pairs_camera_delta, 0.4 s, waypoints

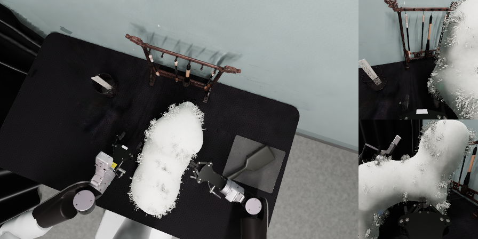R 48 165 797, -83 -55 -3, 55 -83 5, 0. L -182 79 814, 42 -70 58, 87 50 -4, 67. Camera 972, 0 -7 -100

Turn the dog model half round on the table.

R: position x=-13 y=-3 z=+1 rotation rx=-0.4 ry=-0.1 rz=-0.3 | L: position x=+12 y=+4 z=+0 rotation rx=+0.0 ry=-0.1 rz=+0.1 grip=+1
